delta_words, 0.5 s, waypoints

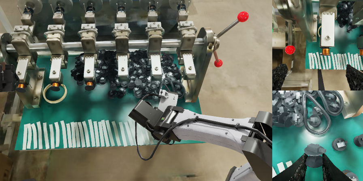R 103 779 346, 15 78 61, 97 0 -24, 25. L -363 545 336, 0 89 45, 100 -2 5, 94. Camera 841, 1 87 49, 100 -1 0

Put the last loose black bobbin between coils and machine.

R right 6 down 41 tipnear 4 ccw 2 close 15 L right 0 open 1
